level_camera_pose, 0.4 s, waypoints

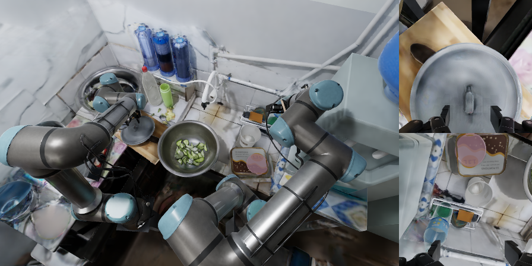R 327 651 467, 3 88 47, -100 0 7, 88. L -399 972 624, 11 98 -16, -97 7 -25, 60. Camera 1077, -1 87 49, 100 1 0
R582663367503588547400500507088 L400743406511598484403507475060

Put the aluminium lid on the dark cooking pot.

L401745406511598483403506475060
